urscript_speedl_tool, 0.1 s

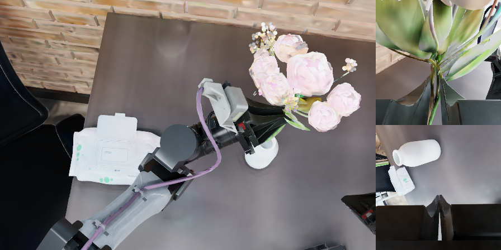R 308 885 134, -32 67 67, 56 71 -43, 0. L 168 765 264, 90 -26 34, 29 -23 -93, 11. Camera 1056, 0 95 30, 100 0 0

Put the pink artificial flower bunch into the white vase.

speedl(in_tool([0.000, 0.000, 0.000, 0.00, 0.00, 0.00]), a=5) # right
rq_move(255) # right
speedl(in_tool([-0.062, -0.017, -0.018, 0.03, -0.03, -0.01]), a=5) # left
rq_move(255) # left
